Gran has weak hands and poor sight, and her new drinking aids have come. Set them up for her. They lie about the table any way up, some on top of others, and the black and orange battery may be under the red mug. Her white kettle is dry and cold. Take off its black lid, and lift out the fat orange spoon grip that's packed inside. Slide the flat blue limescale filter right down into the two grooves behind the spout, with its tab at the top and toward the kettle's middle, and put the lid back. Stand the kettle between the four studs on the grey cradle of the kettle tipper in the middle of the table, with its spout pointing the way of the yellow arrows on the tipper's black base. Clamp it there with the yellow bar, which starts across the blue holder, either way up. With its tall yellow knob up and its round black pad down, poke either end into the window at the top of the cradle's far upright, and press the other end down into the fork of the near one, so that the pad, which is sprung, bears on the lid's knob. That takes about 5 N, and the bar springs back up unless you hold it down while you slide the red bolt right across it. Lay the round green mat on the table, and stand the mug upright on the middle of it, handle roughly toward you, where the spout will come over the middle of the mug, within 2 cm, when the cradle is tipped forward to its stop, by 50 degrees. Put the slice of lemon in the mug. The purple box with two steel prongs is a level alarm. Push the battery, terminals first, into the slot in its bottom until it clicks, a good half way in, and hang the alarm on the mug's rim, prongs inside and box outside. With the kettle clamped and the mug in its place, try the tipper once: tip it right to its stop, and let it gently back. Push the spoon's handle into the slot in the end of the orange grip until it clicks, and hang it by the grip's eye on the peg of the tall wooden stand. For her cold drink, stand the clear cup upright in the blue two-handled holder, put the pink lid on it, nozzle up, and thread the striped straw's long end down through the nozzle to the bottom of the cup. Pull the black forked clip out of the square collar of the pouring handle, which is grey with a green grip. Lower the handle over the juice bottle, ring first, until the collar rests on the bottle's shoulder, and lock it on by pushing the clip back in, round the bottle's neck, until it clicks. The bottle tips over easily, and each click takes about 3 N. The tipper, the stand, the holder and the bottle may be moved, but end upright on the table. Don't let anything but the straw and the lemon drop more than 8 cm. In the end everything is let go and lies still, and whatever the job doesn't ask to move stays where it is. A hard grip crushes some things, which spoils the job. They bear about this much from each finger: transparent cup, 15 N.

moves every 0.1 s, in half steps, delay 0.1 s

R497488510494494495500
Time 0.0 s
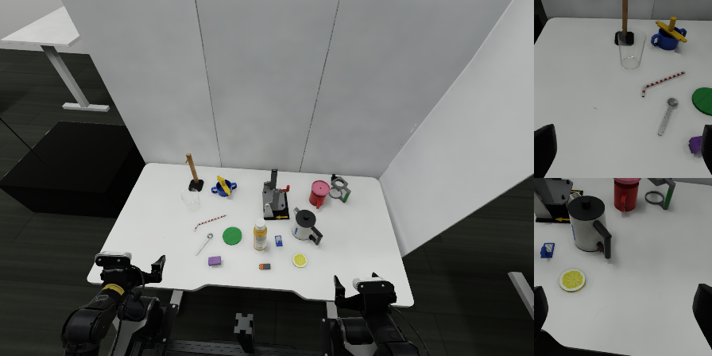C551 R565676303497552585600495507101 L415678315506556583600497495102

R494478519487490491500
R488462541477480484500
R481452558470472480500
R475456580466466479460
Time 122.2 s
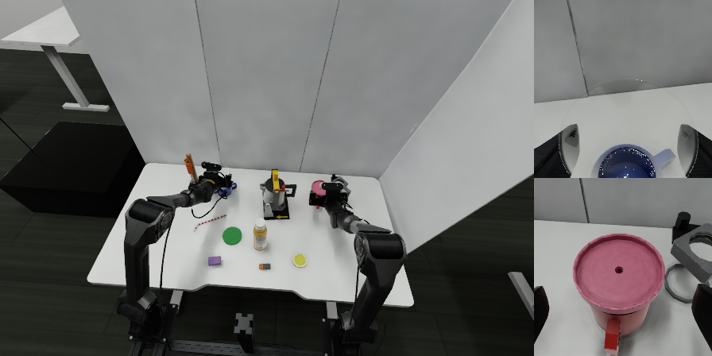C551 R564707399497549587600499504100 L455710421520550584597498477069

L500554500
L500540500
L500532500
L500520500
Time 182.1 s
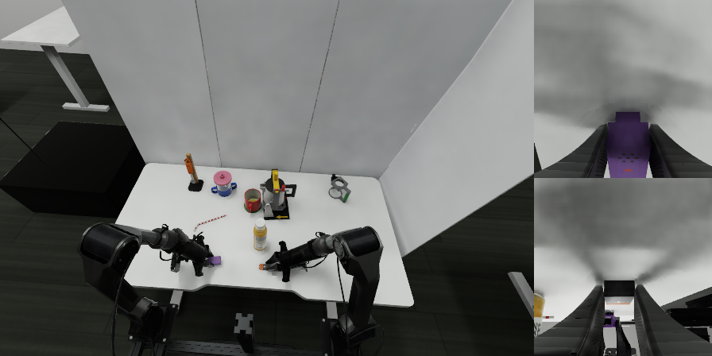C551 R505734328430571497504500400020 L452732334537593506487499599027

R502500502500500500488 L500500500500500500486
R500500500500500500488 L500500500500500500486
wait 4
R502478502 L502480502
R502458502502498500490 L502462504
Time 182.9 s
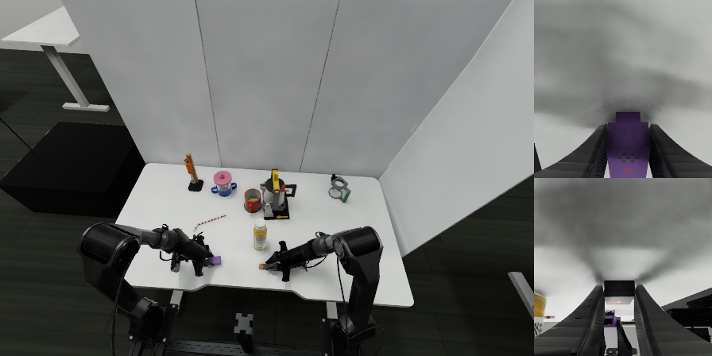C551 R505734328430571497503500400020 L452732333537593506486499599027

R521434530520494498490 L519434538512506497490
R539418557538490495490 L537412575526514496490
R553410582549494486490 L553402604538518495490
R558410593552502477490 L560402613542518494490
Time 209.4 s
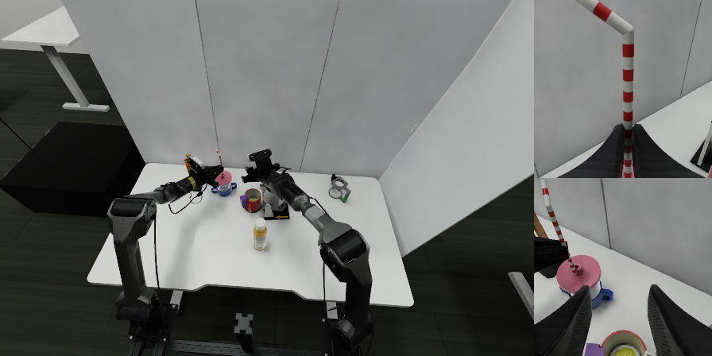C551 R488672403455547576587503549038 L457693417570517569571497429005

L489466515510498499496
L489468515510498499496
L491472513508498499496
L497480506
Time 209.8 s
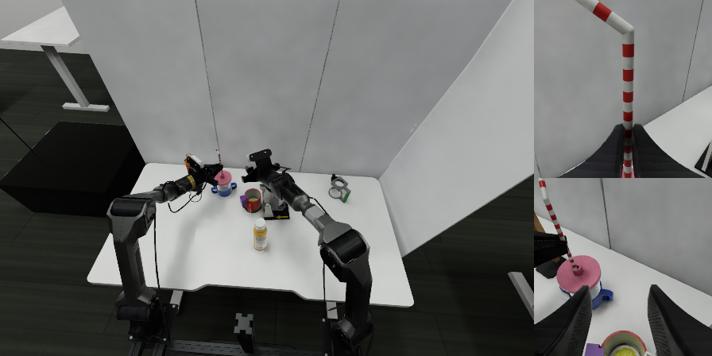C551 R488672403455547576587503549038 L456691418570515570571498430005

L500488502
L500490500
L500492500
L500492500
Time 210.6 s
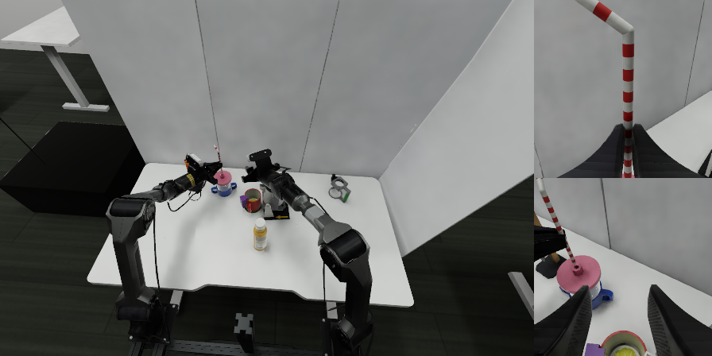C551 R488672403455547576587503549038 L455689418570514570571500430005

hold
L498504502
L496508502
L496512502
L496518502
L498518502
L498518502
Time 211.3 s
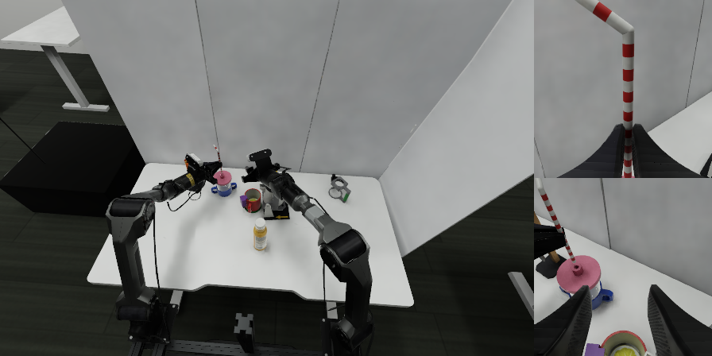C551 R488672403455547576587503549038 L455689419570513571571501430005

L498518500
L498516500
L498516500
L498518500
L498516500
L500510500
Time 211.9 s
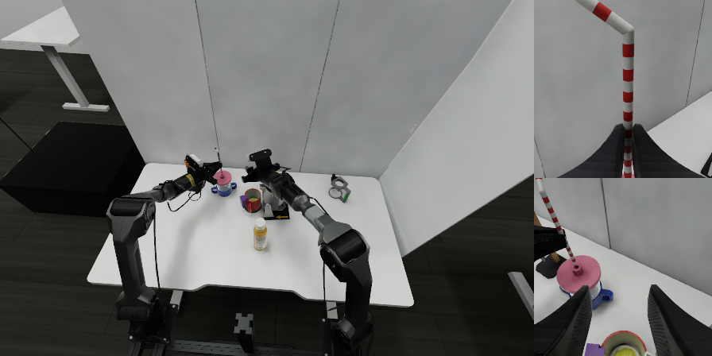C551 R488672403455547576587503549038 L455690419570513571571500430005

L500506500
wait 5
L502506498
L502512498
L502516498
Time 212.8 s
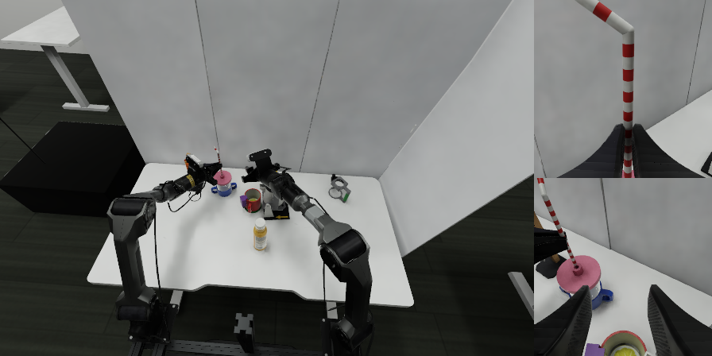C551 R488672403455547576587503549038 L455691419570513571571500430005

L502520498
L502516498
L502510496
L502504496
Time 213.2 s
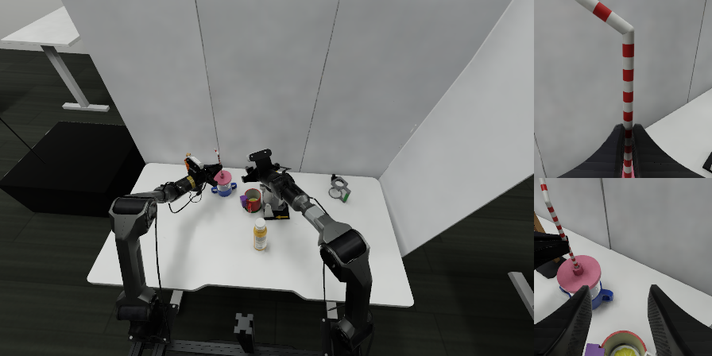C551 R488672403455547576587503549038 L455693419569513571571500430005

L502504496
L502504498
L502502498
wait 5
R525504510498504498500 L500512500
R548508522496510498500 L500524500
R587512535492518497500 L500532500
R620518546490524495500 L500536500
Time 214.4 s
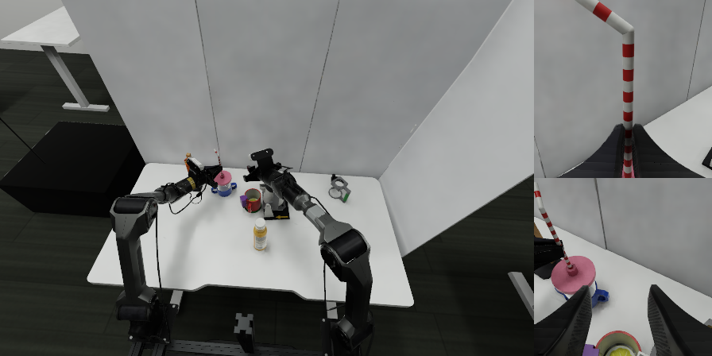C551 R492672404457548577588503547038 L455696419570514571571500430005

R640524546488526495496 L500532500
R648524541488528495500 L500530500
R649530531486528495500 L500524500
R648536521484528495500 L502522500
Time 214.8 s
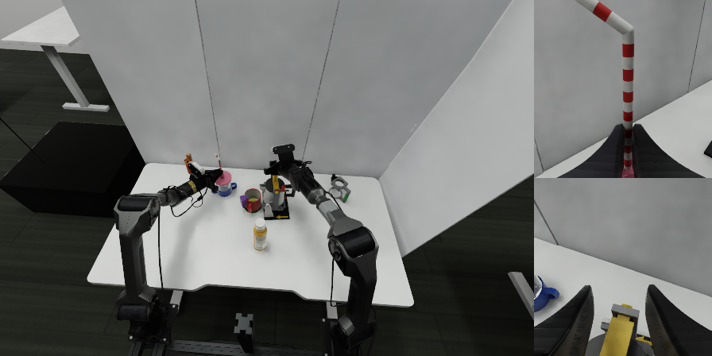C551 R514676413471553580594503533035 L455701419570514570571499430005

R647548509479526494500 L502514500
R647554501477526494500 L500506500
R644562492475524494500
R641568486473524494500
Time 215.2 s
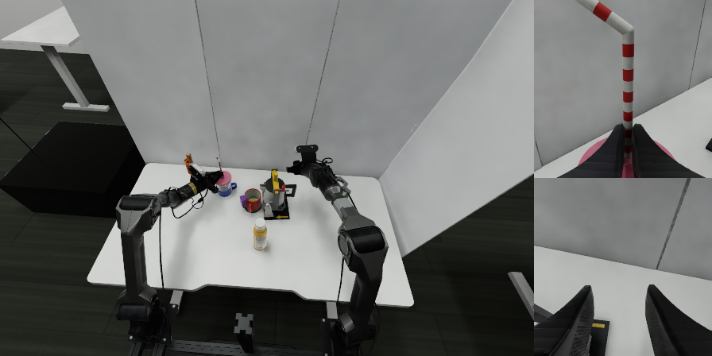C551 R539682416485560578599502517035 L455703419569514571571500430005

R638576476471522494500 L500500500502500500540
R634584468470522497500 L500500500502500500540
R631590459470522497500 L500500500500500500540
R628590453468522499500 L500502500500500500524
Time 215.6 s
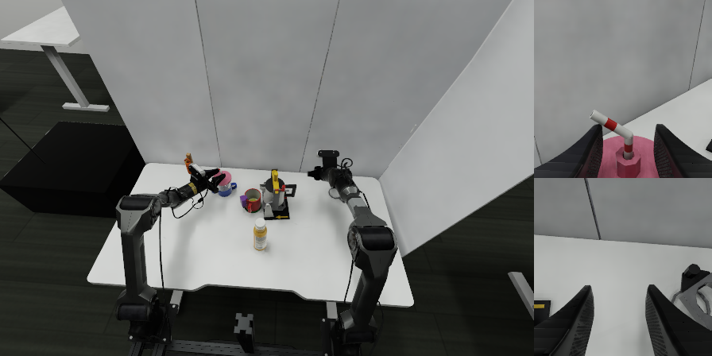C551 R562692413497570571600501503035 L455703419569513571571500430042

R626588445468522499500 L500500500500500500511
R625588439468522501500
R613590440468522503500
R601592443470520503500
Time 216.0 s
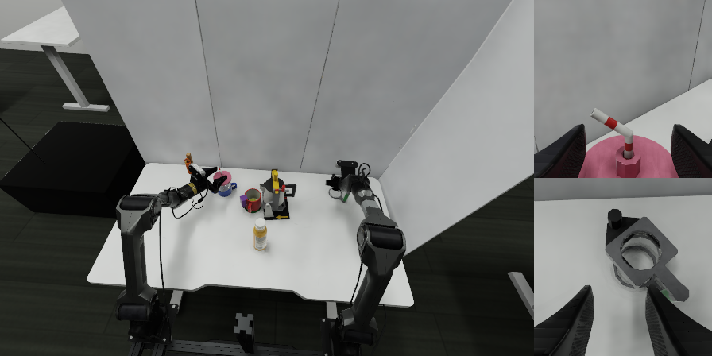C551 R584704406507580560599500489035 L455703419569513571571500430060

R568590470478512504500
R538586493484506503500
R514558501490502503500
R502526504
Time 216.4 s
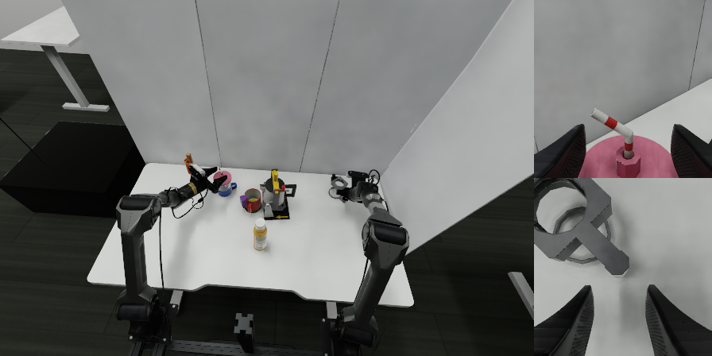C551 R596718401510586549598499482035 L455703419569513571571500430060

R500502504
R500496504
hold
hold
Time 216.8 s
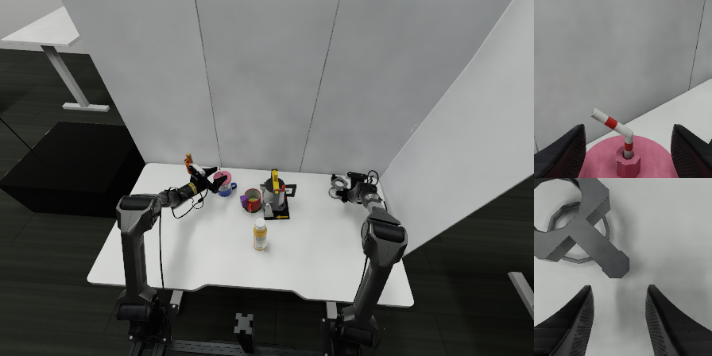C551 R596720401510587549598499482035 L455703419569513571571500430060

hold
hold
R501518510
R502536522
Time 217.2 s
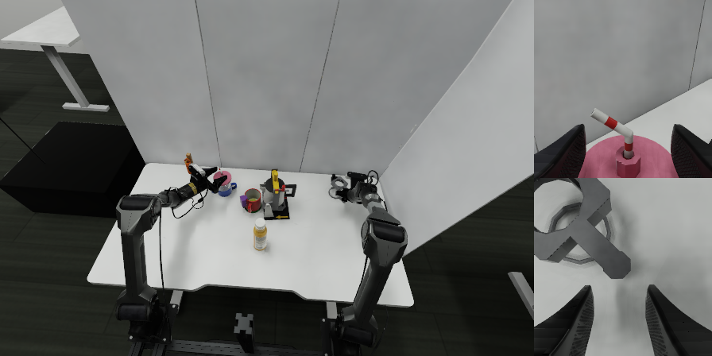C551 R596720402509587549598500481035 L455703419569513571571500430060

R505550530
R505556530
R502542524
R502530518
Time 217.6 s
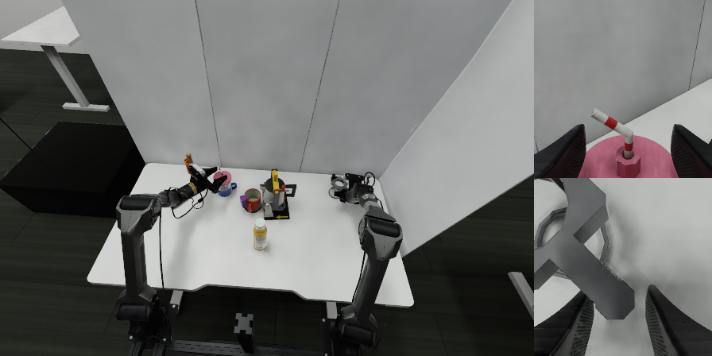C551 R597728406509587549598500482035 L455703419569513571571500430060

R501514510
R499504506
hold
hold
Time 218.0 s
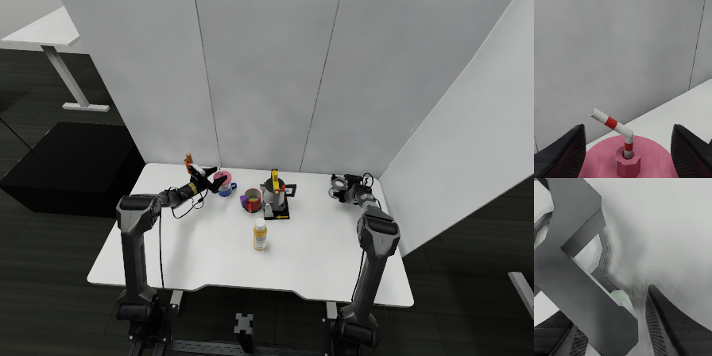C551 R597731408509587549598500482035 L455703419569513571571500430060

hold
hold
R498502500500500500465
R498502500500500500465
R498502500502500500481
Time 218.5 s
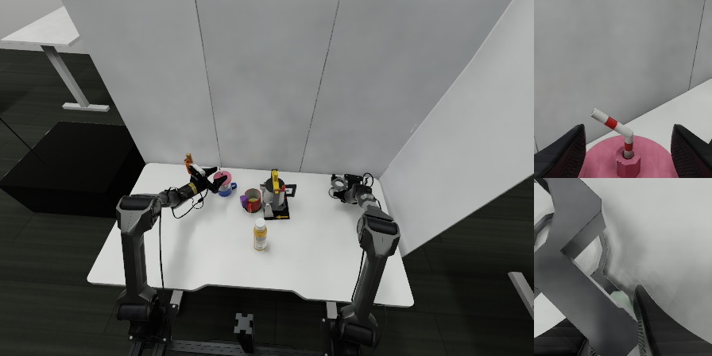C551 R597730408509587549598500482018 L455703419569513571571500430060

R498502500502500500485
R498502498500500500485
R498502496500500500485
hold
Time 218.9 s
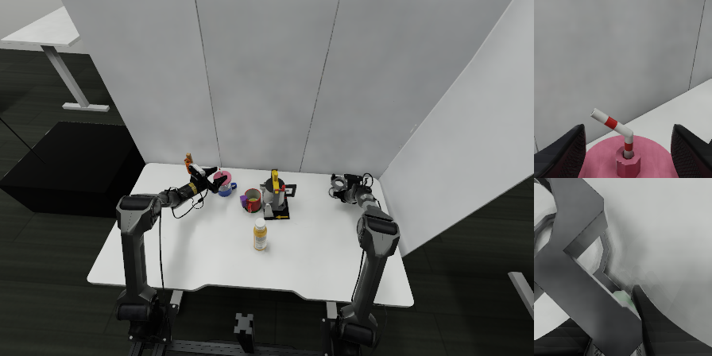C551 R597730408510586550598500482016 L455703419569513571571500430060

R500502496
hold
hold
hold
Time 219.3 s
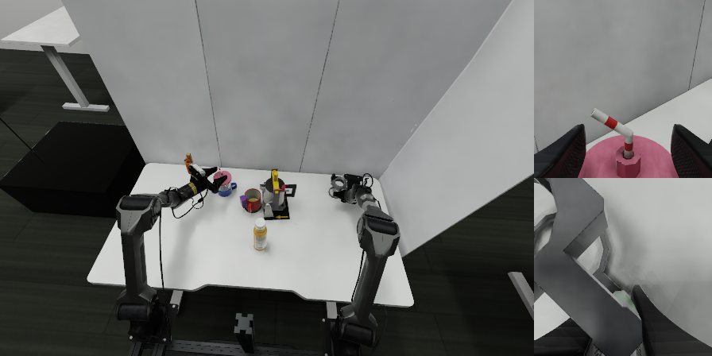C551 R597730408510586550598500482016 L455703419569513571571500430060

hold
hold
R496478498 L484498483
R494452499498498500490 L469496469
R466416507500486496490 L446484455490488497500
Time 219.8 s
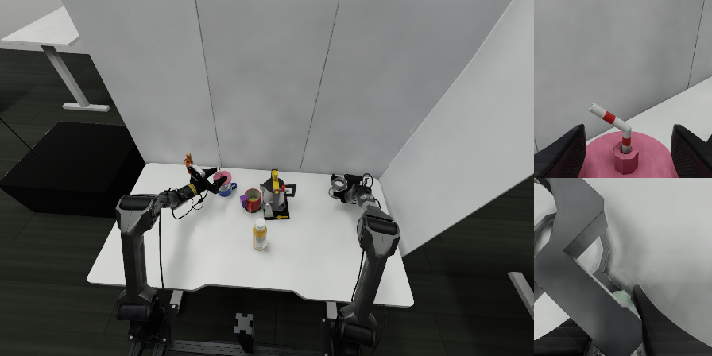C551 R596730407509587549598500482016 L454704417569514571571499430060

R442382521505476492490 L429466450483476493500
R416360529511466487490 L438452455466456483472
R400356529513460487490 L447448464452440474472
R395362517513458485490 L459446461445432463485
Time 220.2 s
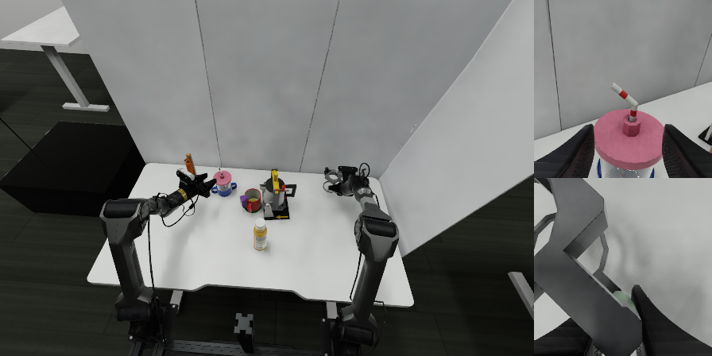C551 R586716409505586550600497494016 L444700409558521579581487443041

R394368509513458485490 L470444450444432453500
R394370499513458485490 L482440435447436442500
R395368493513456485490 L489438425448438436500
R396368483513456485490 L501438416450444428500
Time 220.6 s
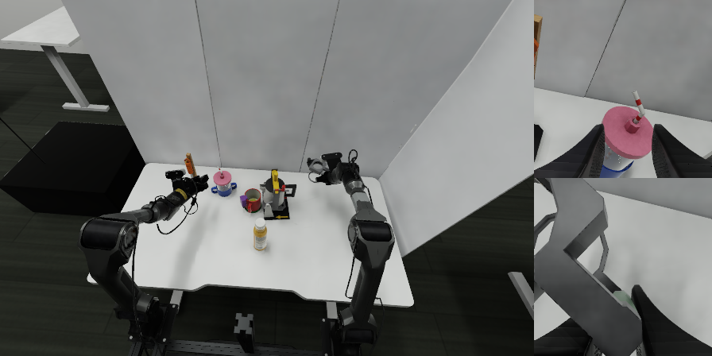C551 R567697411499584554598490519016 L440689400533534588587454485033

R397366475513458487490 L508438411451450422500
R397372465513458487490 L518440408453458418500
R394376457515456487490 L526442405453464416500
R387394448513452487490 L536446407451470416500
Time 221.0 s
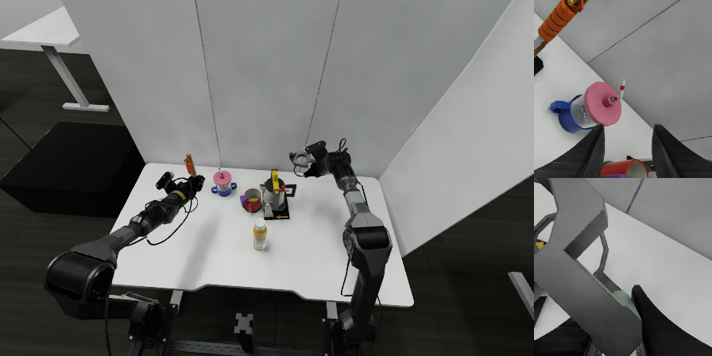C551 R549679407491582557589481541016 L442677386525545586559422523033

R381410442513448487490 L542444410451474416500
R372450441509444489490 L551444417449480416500
R366484441505442492490 L555446421447482416500
R370522441501442494490 L560456429443486419500
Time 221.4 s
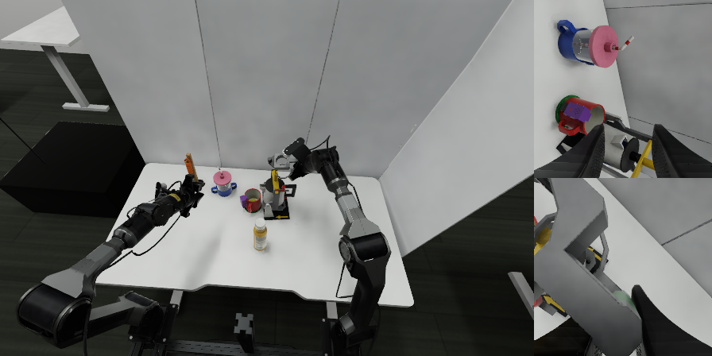C551 R529668398479580556571473565016 L448668372535554577513416553033

R375546443497444494490 L565462434439488419500
R389552447500452496490 L564472448435490423500
R402548452502458498490 L563476458431490428500
R422540463502468500490 L558484475436490435500
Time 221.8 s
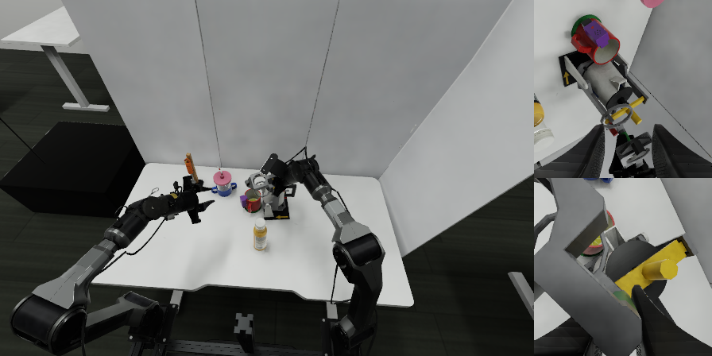C551 R509678387467584544546474585016 L458663363555558561474442578033

R439528471502474502490 L553498487439492441500
R465512489504484502490 L548510502459494461500
R482500500504492504490 L547516514478496478500
R493492507504498504490 L531510513491498489500
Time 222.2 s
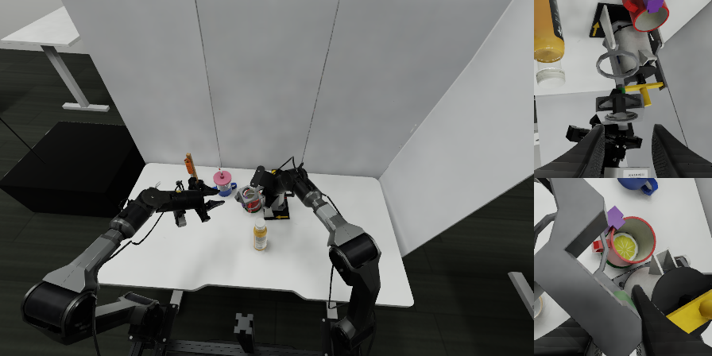C551 R500684381462585538533474591016 L466664362568556547458477588033

R495490508 L519502508497500494500
R495490508 L508498503
R495490508 L506498501
R495490508 L506498501
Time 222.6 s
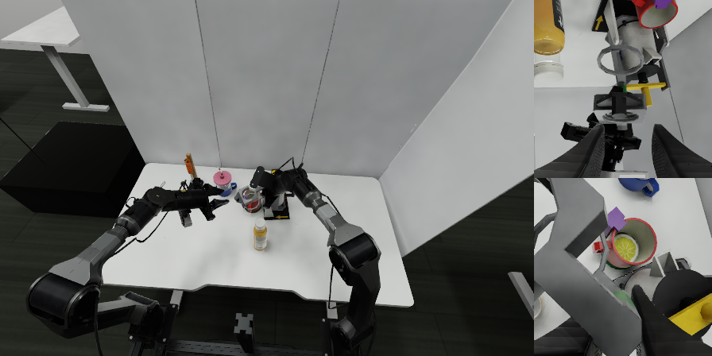C551 R500684381462584538533474591016 L468665363569555547456481588033

R497492506 L506498501
R499494506 L506498501
R500496504 L504496502
L502496500
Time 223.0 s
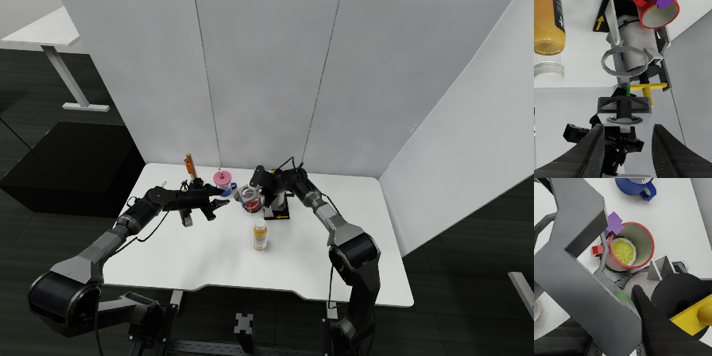C551 R499683381461583539533473590016 L469665363569555546456481588033

hold
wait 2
L517510507500498500500
L531520513500496500500
L538526521
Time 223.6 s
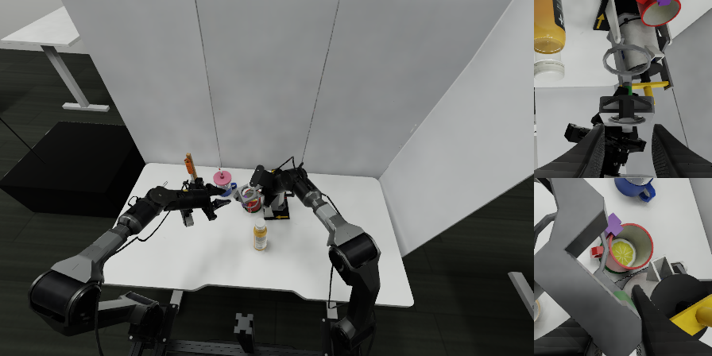C551 R499683382461583539534473590016 L471665363570555546457481588033

L536528527500494500500
L526522524
L520516518
L509508513
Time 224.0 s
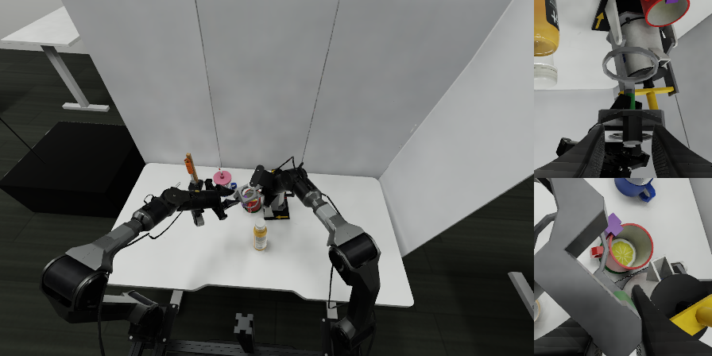C551 R499683382461583539534473590016 L476670367569555547455481588033

L503502508
L498500504
hold
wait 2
L498500502500498500468
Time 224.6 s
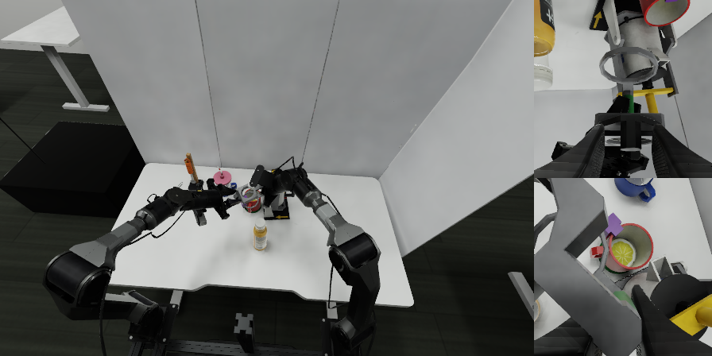C551 R499683382461583539534473590016 L477670368569555548455481587033

L500500502500498500468
L500500500500500500483
L500500500500500500488
L500502500500500500488
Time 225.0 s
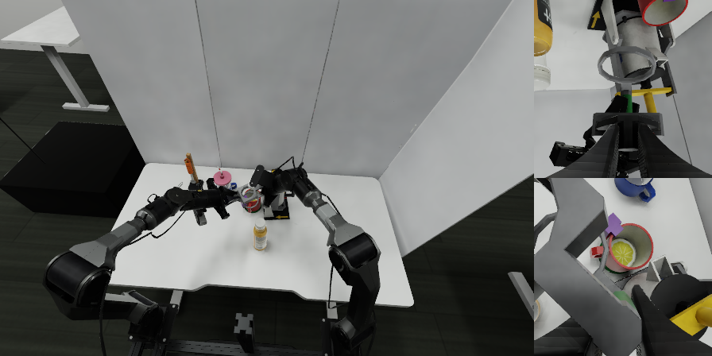C551 R499683382461583539534473590016 L477670368568555548455480587013

L500502500500500500488
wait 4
L485504493
L473508486
L462510479
L454510476
L450510476
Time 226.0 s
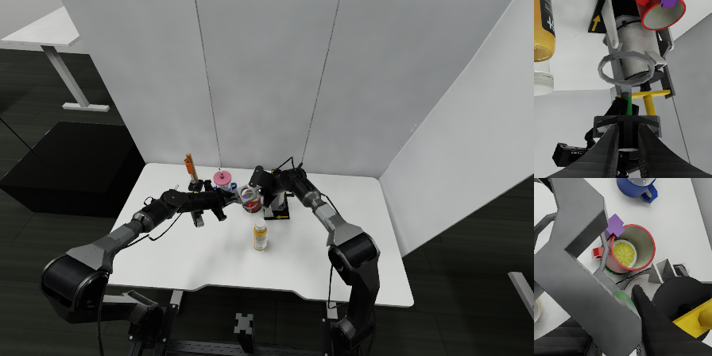C551 R498683381461583539533473591016 L474671366569554548454480587013

L450510476
L454508478
L458506480
L473502484
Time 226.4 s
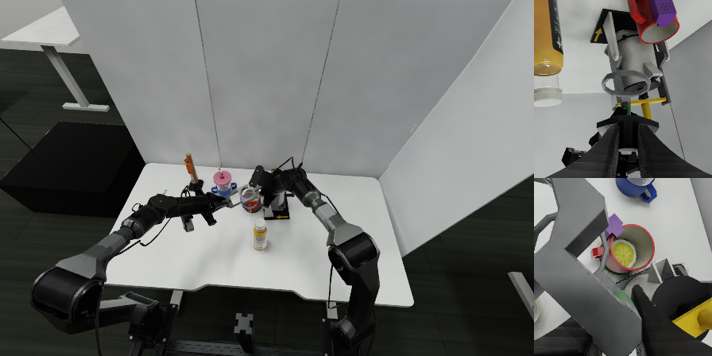C551 R498683382461583539533473591016 L467673363568555548454480587013

L487500489
L497498490
L499496490
L499496490
